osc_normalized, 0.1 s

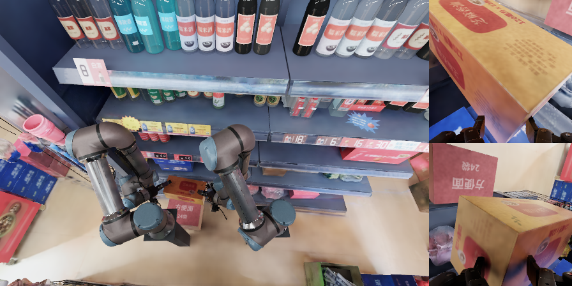R 232 92 -525, 46 61 -64, -5 74 67, 55. L 301 337 -519, 62 -58 -53, 0 68 -74, 54. Camera -196 -11 729, 55 1 -83, -2 -100 -2

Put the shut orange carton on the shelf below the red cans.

[0.024, -0.052, 0.045, -0.005, 0.001, -0.004, -0.23, 0.022, -0.051, 0.044, 0.006, 0.005, -0.013, -0.23]
